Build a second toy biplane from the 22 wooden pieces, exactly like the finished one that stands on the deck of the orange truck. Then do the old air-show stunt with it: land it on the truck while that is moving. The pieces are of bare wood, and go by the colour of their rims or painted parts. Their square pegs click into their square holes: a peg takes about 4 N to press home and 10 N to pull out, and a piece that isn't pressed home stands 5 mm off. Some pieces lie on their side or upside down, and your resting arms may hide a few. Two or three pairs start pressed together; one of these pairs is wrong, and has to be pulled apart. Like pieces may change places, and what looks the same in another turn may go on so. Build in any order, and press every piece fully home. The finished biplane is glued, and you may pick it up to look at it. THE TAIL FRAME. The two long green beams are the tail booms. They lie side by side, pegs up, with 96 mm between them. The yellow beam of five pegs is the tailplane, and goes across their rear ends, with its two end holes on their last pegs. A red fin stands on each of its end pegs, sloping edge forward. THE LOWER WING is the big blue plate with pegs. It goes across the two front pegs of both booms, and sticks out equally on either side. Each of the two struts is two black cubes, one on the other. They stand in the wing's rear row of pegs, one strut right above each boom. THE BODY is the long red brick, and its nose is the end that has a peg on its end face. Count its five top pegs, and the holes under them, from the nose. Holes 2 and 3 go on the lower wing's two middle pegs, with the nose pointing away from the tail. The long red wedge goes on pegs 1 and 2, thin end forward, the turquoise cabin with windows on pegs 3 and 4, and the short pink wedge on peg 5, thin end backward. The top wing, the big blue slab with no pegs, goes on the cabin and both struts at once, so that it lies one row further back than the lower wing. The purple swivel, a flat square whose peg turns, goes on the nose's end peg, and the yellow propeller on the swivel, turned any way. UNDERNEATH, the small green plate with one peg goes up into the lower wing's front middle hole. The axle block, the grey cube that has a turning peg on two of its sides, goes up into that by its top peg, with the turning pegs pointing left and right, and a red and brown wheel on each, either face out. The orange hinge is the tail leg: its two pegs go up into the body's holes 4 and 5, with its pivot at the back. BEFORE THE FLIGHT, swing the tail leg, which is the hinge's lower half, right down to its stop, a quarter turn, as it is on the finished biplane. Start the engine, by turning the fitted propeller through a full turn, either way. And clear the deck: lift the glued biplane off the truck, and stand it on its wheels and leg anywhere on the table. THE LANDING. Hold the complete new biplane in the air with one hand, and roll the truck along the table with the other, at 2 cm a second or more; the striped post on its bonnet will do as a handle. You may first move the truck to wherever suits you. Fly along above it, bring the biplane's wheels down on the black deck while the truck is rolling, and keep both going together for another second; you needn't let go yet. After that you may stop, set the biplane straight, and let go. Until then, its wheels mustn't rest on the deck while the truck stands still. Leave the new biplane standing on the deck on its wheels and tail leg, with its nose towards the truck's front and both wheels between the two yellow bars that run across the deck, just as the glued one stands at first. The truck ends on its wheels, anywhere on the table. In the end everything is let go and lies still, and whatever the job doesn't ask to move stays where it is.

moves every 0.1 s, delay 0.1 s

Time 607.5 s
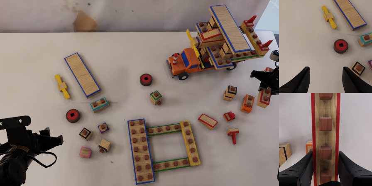C561 R612688357499599513592506462031 L425666309491574567599501512045

R487514507500499498490
R488514507
R493510504
R498506502500500497490
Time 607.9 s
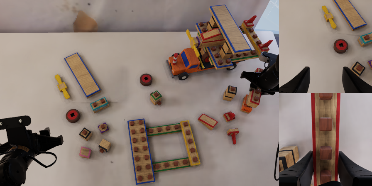C561 R606692359500599513593505463031 L425666309491574567599501512045

R502503500
R504502500
R503502500
R503503500
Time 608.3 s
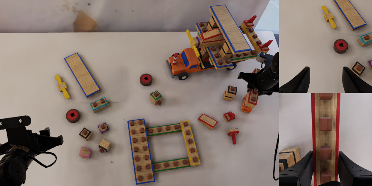C561 R606694359501599513593504463031 L425666309491574567599501512045

R503503500
R503503500
R502502499
R502501499
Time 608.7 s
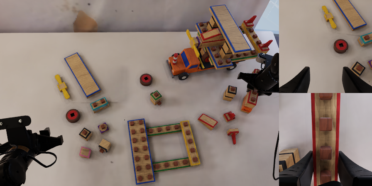C561 R606695360501599513593504462031 L425666309491574567599501512045

R503501499
R503500500
R503500500
R502502500
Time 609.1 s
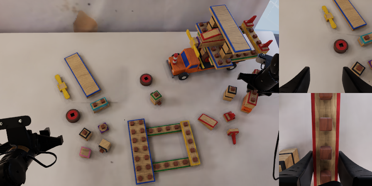C561 R606695359502599513593504462031 L425666309491574567599501512045

R501502500
R501503500
R501503501
R501503501
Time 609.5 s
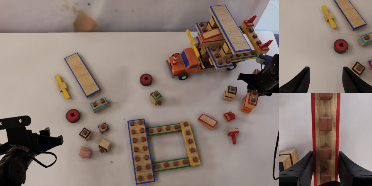C561 R606695359502599513593503463031 L425666309491574567599501512045

R500504501
R500505502
R499513497498501500490
R499521492495501501490
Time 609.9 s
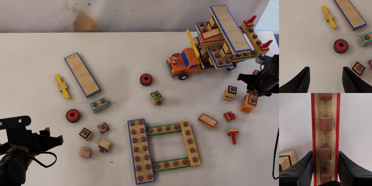C561 R606697360502599513593503463031 L425666309491574567599501512045

R498530486492501501490
R497540480489500502490
R497538480489500502490
R497535480489500502490
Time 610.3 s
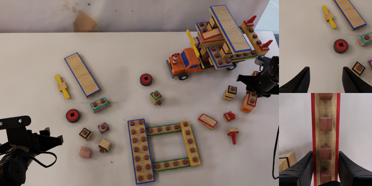C561 R606698360503599513593502462031 L425666309491574567599501512045

R498521488493500501490
R499508496497500501490
R500502498499500501490
R500497501501500500490
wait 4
R500485500 L505499509496507502500
R500470500 L509498518493513504500
R501444504503498498490 L517499534486525508500
R501422509506496497490 L525504545481534510500
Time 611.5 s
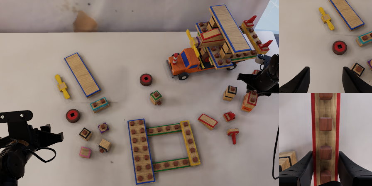C561 R606694360503599513593502462031 L426665313494576565600504504045

R497411515512489492490 L532512551479540511500
R494410518516483487490 L535520551478542512500
R482414517518476483490 L539529547479542512500
R472417514517472482490 L541534544480541511500
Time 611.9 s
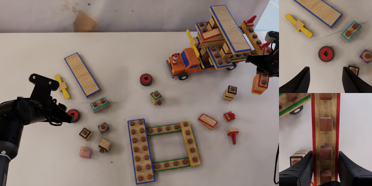C561 R605668366509596528596499473031 L436669332510589545591510460045

R459423508515467481490 L542541537481540510500
R450426503514465481490 L543545532482540509500
R439439496511462481490 L539548523485534507500
R431449491509460482490 L534547516487529506500
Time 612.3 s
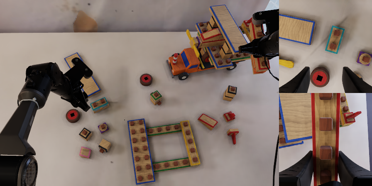C561 R591645369512587548598482508031 L450682346516597521564506423045

R425468485505458483490 L522538507491518504500
R422482482502458484490 L512529501494511503500
R422500477498459486490 L505516497497505502500
R423514473495461488490 L501508498498503501500
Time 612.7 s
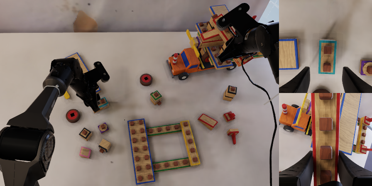C561 R565636365502583556579464550031 L458694350516598509547500412045

R427527467492463491490 L501504498
R431534464490465492490 L500503498
R437538460489467494490 L500503498
R441540458488469494490 L500502498
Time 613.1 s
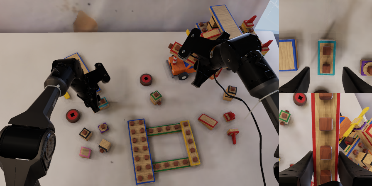C561 R541646353490589544546465581031 L458694350516598508546500411045

R446544455487471495490 L500502498
R450547452486472495490 L500502498
R457551447484474495490
R461553444483475495490
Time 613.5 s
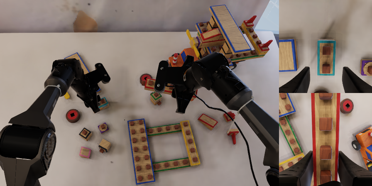C561 R524661337485596525515477596031 L458695350516598508546500411045

R468554442483478496490
R473555441482481496490
R475555450487487498490
R475554459492493499490
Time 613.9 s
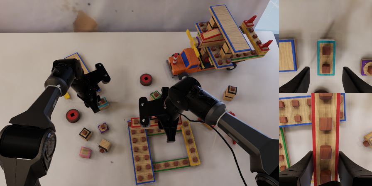C561 R514682315489599500489498599031 L458695350516598508545500411045

R479541474497497501490
R483528484
R490513493
R495505497
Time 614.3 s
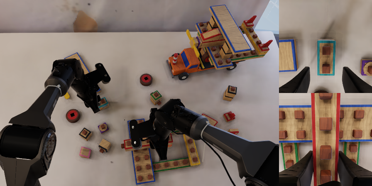C561 R509693308489599498484500599031 L458695350516598508545500411045

R498501499
R498501498
R499501498
R499500498
hold
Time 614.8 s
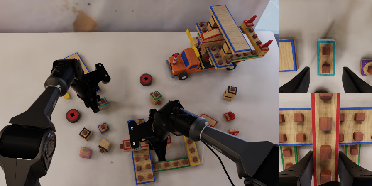C561 R508693308488599498485500599031 L458695350516598508545500411045

hold
hold
hold
hold
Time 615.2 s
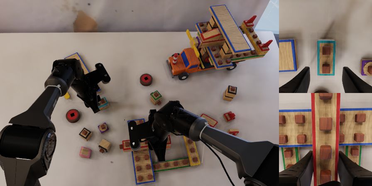C561 R508693308488599498486500599031 L458695350516598508545500411045

R499501497498499499490 L503511501
R498502494497498500490 L505522502
R497502493497498500490 L506530503
R497501495498497501490 L506532504
R498501496499497500490 L505526504
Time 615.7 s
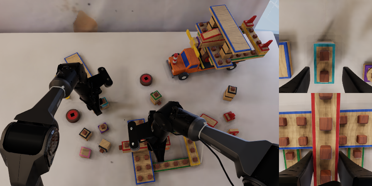C561 R507694307487599496486502599031 L459702349515599506545499411045

R499502498 L505520504
R500501498 L504512504
L504508503
L503503502
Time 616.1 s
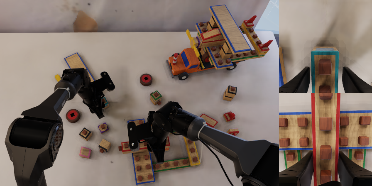C561 R507695307487599495486503599031 L459708350514599506544499410045

L503501502
R500501499 L503500502
R500502499 L503500501
R500502499 L503500501
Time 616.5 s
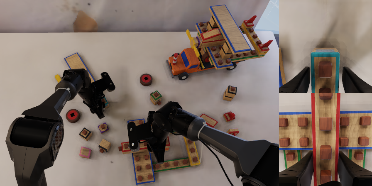C561 R507695306487599495485503599031 L460709350514599506544499410045

R500502499 L502500502
R500503500 L502500501
R499504500
R499505500
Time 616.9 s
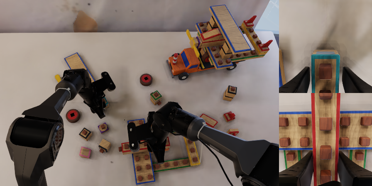C561 R507695306487599495485503599031 L460709350515599507545499411045

R499506500
R505515497498499497490
R511524493497498494490
R519534489494498490490
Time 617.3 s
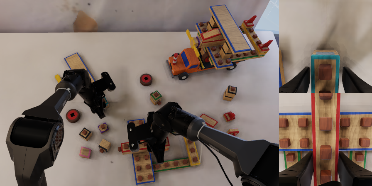C561 R507695306487599495484503599031 L460709350515599507545499411045

R527543484492497486490
R526542484492497487490
R524540485492498487490
R515528491495498492490
R507516496498500496490
R502511499499500498490
R498505501500500501490
R500508500
R501509500
R501509499
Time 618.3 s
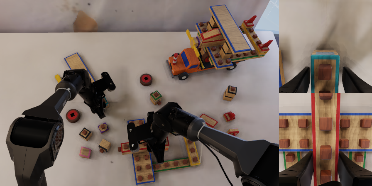C561 R507695306486599495483503599031 L460709350515599507545499411045

R501509499
R501509499
R501509499
R501509499
R501509499
R501501500
R500492500500500500490
R507490506502504498490
R514487512503509495490
R512488511503508496490
R509489509503505497490
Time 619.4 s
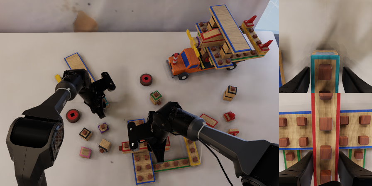C561 R508695307489599496487503599031 L460709350515599507545499411045

R502492504502500500490
R497494499501497502490
R495494498501497502490
R495495497501497502490
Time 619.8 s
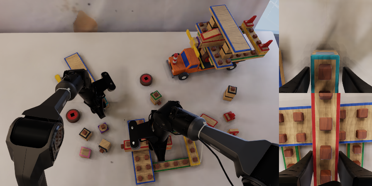C561 R509695308490599497488502599031 L460709350515599507545499411045

R497495497
R497495499
R498495500
R498495501
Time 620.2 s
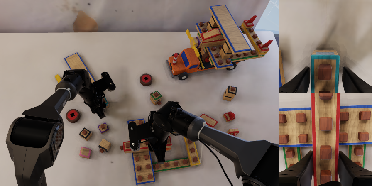C561 R509695307490599496487503599031 L460709350515599507545499411045

R498494501
R499495501
R499495501
R499495501
R499496501
R499498501
hold
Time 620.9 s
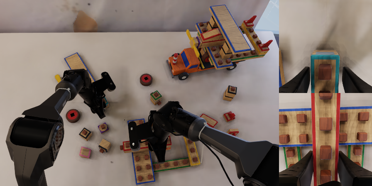C561 R508694307489599497486502599031 L460709350515599507545499411045

hold
R497501498500498501490
R495503495500496502490
R495504495500497502490
R498505497
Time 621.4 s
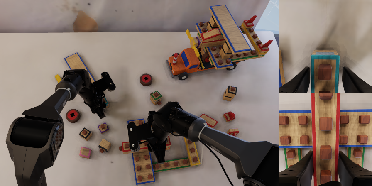C561 R508694306488599496484502599031 L460709350515599507545499411045

R500504498
R501503499
R501502499
hold
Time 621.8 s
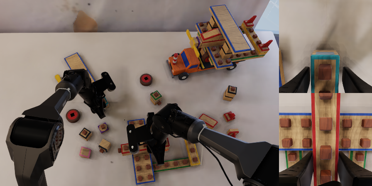C561 R507695305487599496483502599031 L460709350515599507545499411045

R501503500
R500503500
R500503500
R500504500
R500505500
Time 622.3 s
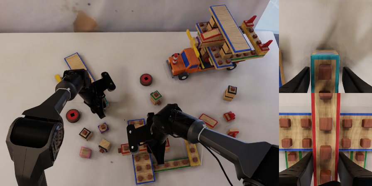C561 R507695305487599496483501599031 L460709350515599507545499411045

R499505500
R499506500
R499507501
R505516497498499497490
R511525494496499494490
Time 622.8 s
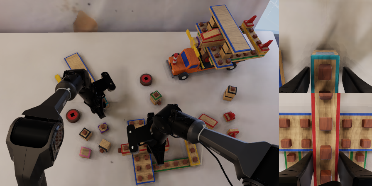C561 R507695306487599497483501599031 L460709350515599507545499411045

R518534489493498490490
R525539484491498487490
R525538484491498487490
R523536485492498487490
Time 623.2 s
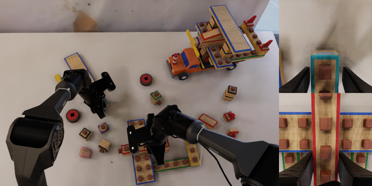C561 R507697306487599497483501598031 L460709350515599507545499411045

R513521491495499493490
R504507497498500498490
R500503500499500500490
R496498501500500502490
R498499500
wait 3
R499499500500500500516 L500500500500501500460
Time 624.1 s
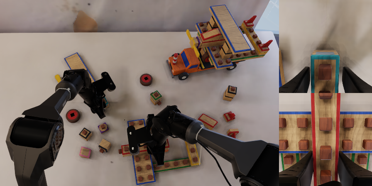C561 R507698306488599496483502598031 L460709350515599507545499411045

R500499500500500500516 L500500500500501500460
R503485501500501500513 L500500500500501500469
R507472503 L500500500500500500469
R526464519502511501500 L503487499500501500469
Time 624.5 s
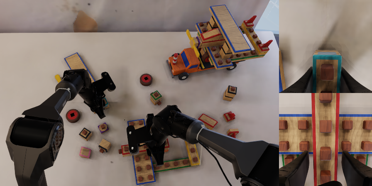C561 R506696306486599497482501598045 L460709350515599507545499411031

R545464534502520501500 L506474498
R563475544503528501500 L528467486500504500490
R573486545502533500500 L548463477500506500490
R579498538500534499500 L561467465500508500490
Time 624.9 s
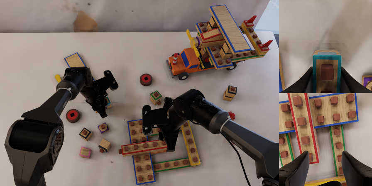C561 R519684316481598503503497600046 L466703348516598506542499409031

R582504534499535499500 L563471458499508500490
R584510526498535498500 L558474451499508500490
R585515519497536498500 L553476447499508500490
R577522510496533498500 L548477443499508500490
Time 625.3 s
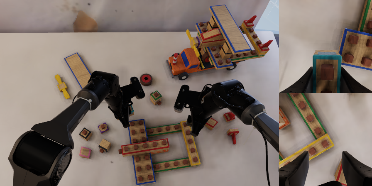C561 R544684327483598509540499592046 L488694335518598505532499405031

R569527504495529498500 L545477440499508501490
R546528501496519498500 L538481442499508501490
R526527500497512498500 L531486444499507501490
R512520500498506498500 L517499462500504501490
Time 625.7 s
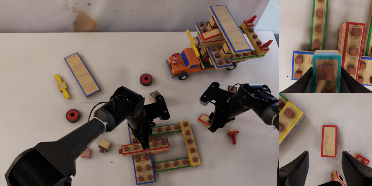C561 R563690330486599510564501577046 L504687316519598502521498402031

R507514499498504498500 L507509478
R506508499498503498500 L501509491
R506507498498502498500 L499503500
R506507497497502498500 L499499503
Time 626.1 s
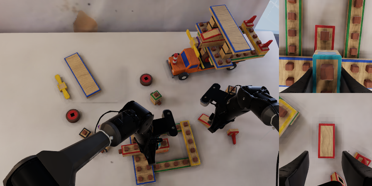C561 R564693330487599510566501575046 L507689307517598500518496402031

R506507497497502498500 L500498503
R505506498498502499500 L500498503
R504504498 L499498503
R502502499 L500498502
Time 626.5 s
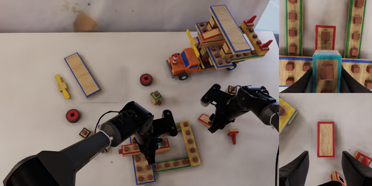C561 R565694330487599509567502574046 L507689307517598500518497402031

L500498501
hold
hold
hold
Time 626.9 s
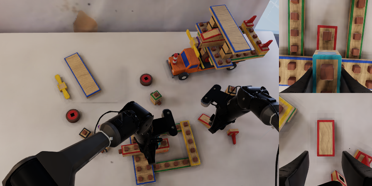C561 R565695330488599508568502574046 L507689307517598501518498402031

hold
R499511502 L501501500500502499490
R497522503 L502501501501504499490
R496529504 L501503500501505500490
R495530504 L501503500500504500490
R493525504 L500504499
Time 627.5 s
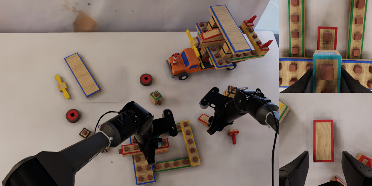C561 R566702331489599508569502573046 L507689308518598502516499401031

R493520503 L500504499
R493512502 L500504499
R494508501 L500504499
R495504501 L500504499
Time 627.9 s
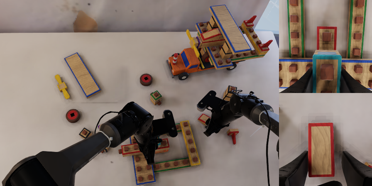C561 R565708332489599508569502572046 L507689308518598502514500401031

R495502500 L500503499
R496500499 L501504499
R496500499 L501504499
R495500499 L500504500
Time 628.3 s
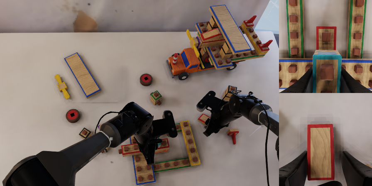C561 R565709332489599508569502572046 L507690308518598502514499401031

R495500499 L500504500
R496500499 L501504500
R498499500 L502504501
L501505501
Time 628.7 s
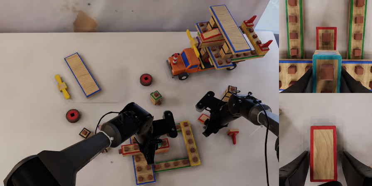C561 R564709332488599508568502573046 L508690308518598502514499401031

L501506500
L496513497498500503490
L491520493497500505490
L486528488494501508490
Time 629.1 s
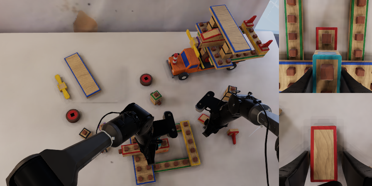C561 R564709332488599508568502573046 L508692308518598501514499401031

L480536484491501511490
L480534484491501511490
L481530485492501510490
L489518491495501506490
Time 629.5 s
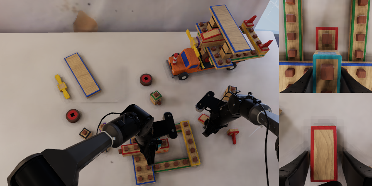C561 R564709332488599508568502573046 L508693308518598502514499401031

L496508497498501502490
L499502500500500501490
L501499501501500500490
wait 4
R500500500500500500460 L500500500500500500515
R500500500500500500460 L500498500500500500515
R498486501501499500468 L497486500500500500512
R496471502502499500469 L494473501
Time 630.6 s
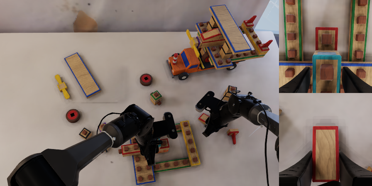C561 R564709332488599509568502573031 L508693308518598502514499401044

R477453508506493501469 L479458511503491496500
R460442512510488502469 L463449521506482493500
R445441509512484503490 L447452529508473490500
R439443503512482503490 L437460529508469489500
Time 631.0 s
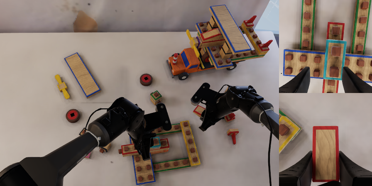C561 R555694335484598515560498580031 L501681312522597508524503403045

R435449493510481503490 L431468524509466489500
R433453486508479503490 L430470521510464488500
R431462476504478502490 L428474515511463488500
R430469469502477500490 L427477510511462488500
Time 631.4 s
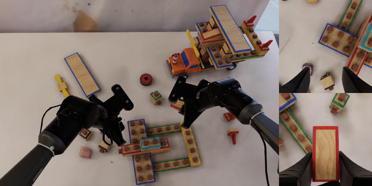C561 R532677332475595520540491591031 L478670319525592528558509419045

R431483460499476498490 L425482502512461488500
R432496454496476496490 L424485497513459488500
R438514448493477493490 L425491489513458489500
R444525445491477490490 L426495484513457489500
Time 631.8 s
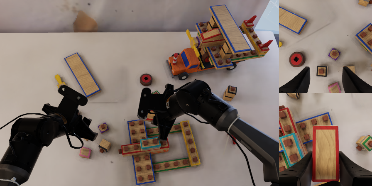C561 R507671319471595512512491599031 L452665319518585551588509454045

R458537451491481488490 L433500480512460491500
R471544459492484488490 L440503478512462492500
R489539480495491491490 L457503482509471494500
R501531498498496495490 L470502486507479495500
